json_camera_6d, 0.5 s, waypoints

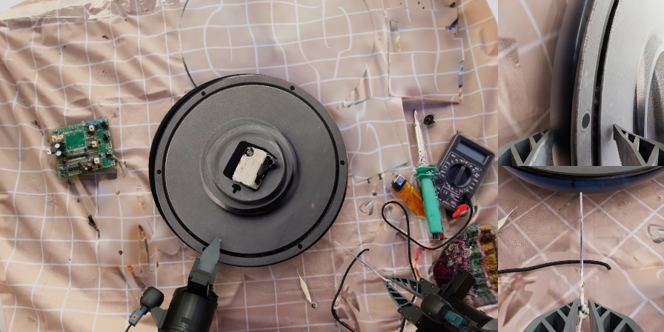R 216 178 671, -49 -30 82, 63 -77 9, 6. L -48 133 702, 28 -72 64, 17 -62 -76, 37. Camera 741, -1 -13 -99
{"right": {"position": [0.216, 0.178, 0.671], "rotation": [-0.603, -0.559, -0.568, 0.631, -0.771, 0.089], "gripper": 0.006}, "left": {"position": [-0.048, 0.133, 0.702], "rotation": [-0.946, -0.322, 0.048, 0.172, -0.621, -0.765], "gripper": 0.037}}

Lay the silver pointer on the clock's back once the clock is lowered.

{"right": {"position": [0.216, 0.178, 0.671], "rotation": [-0.603, -0.558, -0.569, 0.630, -0.771, 0.088], "gripper": 0.001}, "left": {"position": [-0.047, 0.136, 0.706], "rotation": [-0.946, -0.322, 0.045, 0.175, -0.623, -0.762], "gripper": 0.010}}
